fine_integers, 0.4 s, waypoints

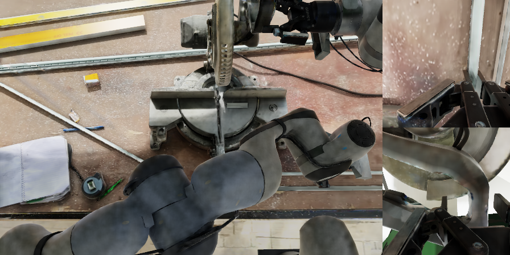R 588 -195 419, 1 100 0, -100 1 0, 65. L 299 -395 29, -1 0 -100, -100 0 1, 12. Camera 29 -13 1097, 38 0 -93, -2 -100 0
58812,-19519,41941,-12023,12183,11978,6462,29949,-39491,2939,22162,-22188,-92,1241

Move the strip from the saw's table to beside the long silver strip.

58812,-19518,41942,-12023,12183,11978,6394,29648,-40618,1849,22119,-22118,91,0
